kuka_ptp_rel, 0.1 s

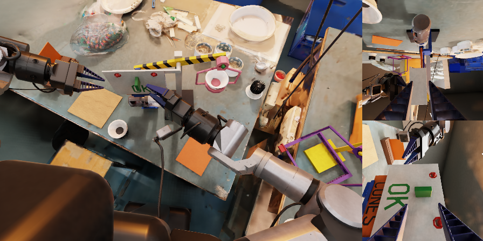R joints -47 -78 61 -121 122 20 11, 415 -36 269, 43 90 0, -1 0 100, 52. L joints -47 57 -14 -73 117 83 -20, 457 159 209, 12 -84 -53, 99 14 0, 29. Camera 146 -165 762, 35 4 -94, 11 -99 0

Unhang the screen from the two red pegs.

R: PTP_REL {A1 -0.12, A2 1.94, A3 -0.95, A4 0.37, A5 -0.97, A6 -1.82, A7 -1.30}
R: GRIP(51.8)
L: GRIP(28.3)
